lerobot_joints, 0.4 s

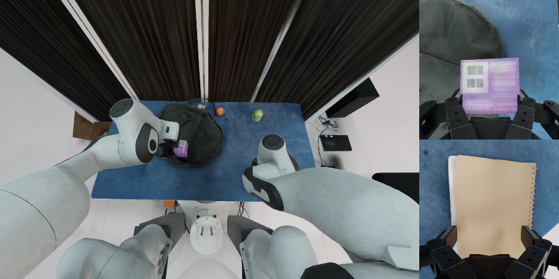R joints 98 7 -97 -162 -15 151 3, 323 -285 55, -16 -24 -96, -53 -80 29, 85. L joints -16 -14 8 -153 -20 139 53, 400 151 180, -1 -26 -97, -100 3 0, 58. Camera 187 1 848, 36 0 -93, 4 -100 1
{"right_j1.pos": 98.3, "right_j2.pos": 6.8, "right_j3.pos": -96.8, "right_j4.pos": -161.9, "right_j5.pos": -14.6, "right_j6.pos": 150.6, "right_j7.pos": 2.9, "right_grip.pos": 100, "left_j1.pos": -15.9, "left_j2.pos": -14.3, "left_j3.pos": 7.7, "left_j4.pos": -152.9, "left_j5.pos": -19.6, "left_j6.pos": 138.7, "left_j7.pos": 53.3, "left_grip.pos": 68}

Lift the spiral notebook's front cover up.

{"right_j1.pos": 96.7, "right_j2.pos": 4.9, "right_j3.pos": -96.0, "right_j4.pos": -162.1, "right_j5.pos": -15.2, "right_j6.pos": 151.8, "right_j7.pos": 4.3, "right_grip.pos": 100, "left_j1.pos": -15.9, "left_j2.pos": -14.3, "left_j3.pos": 7.7, "left_j4.pos": -152.9, "left_j5.pos": -19.6, "left_j6.pos": 138.7, "left_j7.pos": 53.3, "left_grip.pos": 22}
